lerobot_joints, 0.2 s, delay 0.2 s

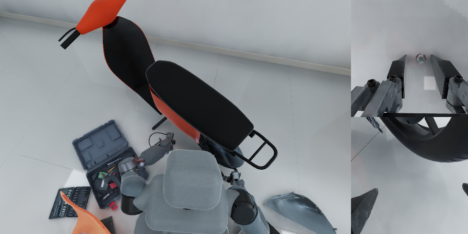R joints -104 57 30 91 24 6 -10, 306 -343 96, 79 19 -59, 24 -97 1, 101. L joints 32 -69 36 -57 -68 21 -26, 570 110 12, 54 -9 -84, -16 -99 0, 29. Camera -94 38 1515, 52 3 -86, 6 -100 0
{"right_j1.pos": -103.6, "right_j2.pos": 56.5, "right_j3.pos": 30.4, "right_j4.pos": 91.1, "right_j5.pos": 24.1, "right_j6.pos": 6.3, "right_j7.pos": -10.1, "right_grip.pos": 100, "left_j1.pos": 31.7, "left_j2.pos": -68.7, "left_j3.pos": 36.1, "left_j4.pos": -57.0, "left_j5.pos": -67.5, "left_j6.pos": 21.1, "left_j7.pos": -26.0, "left_grip.pos": 29}

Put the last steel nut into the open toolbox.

{"right_j1.pos": -103.6, "right_j2.pos": 56.5, "right_j3.pos": 30.4, "right_j4.pos": 91.1, "right_j5.pos": 24.1, "right_j6.pos": 6.3, "right_j7.pos": -10.1, "right_grip.pos": 100, "left_j1.pos": 31.6, "left_j2.pos": -69.1, "left_j3.pos": 36.5, "left_j4.pos": -56.1, "left_j5.pos": -67.2, "left_j6.pos": 20.8, "left_j7.pos": -25.1, "left_grip.pos": 0}
